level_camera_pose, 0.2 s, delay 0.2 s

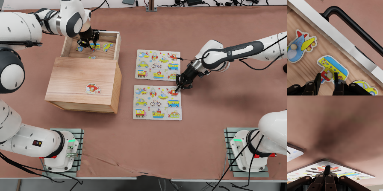R 190 1024 376, -54 64 -54, 71 -1 -71, 0. L -328 893 617, 0 100 0, 80 0 60, 30. Camera 1041, -2 95 31, 100 2 0
R548756344446564446571499429000 L418723404500600500580500560030

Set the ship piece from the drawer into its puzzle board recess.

R546761345445564446570500429000 L418726405500600500580500560029
